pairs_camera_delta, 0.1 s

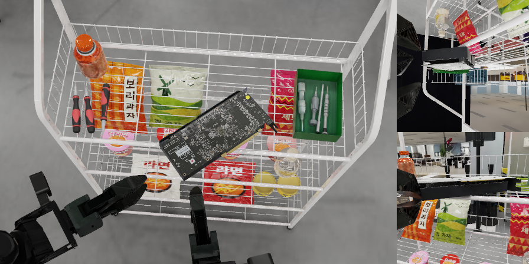R -5 131 1076, -14 -76 63, 4 64 77, 4. L -114 108 1054, 85 -44 29, 9 -41 -91, 51. Camera 1090, 0 -35 -94

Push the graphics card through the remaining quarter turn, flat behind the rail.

R: position x=+4 y=-1 z=+1 rotation rx=-6.1 ry=+0.3 rz=-3.8 grip=-1 | L: position x=+0 y=-1 z=-2 rotation rx=+0.2 ry=+0.1 rz=-0.2 grip=+2
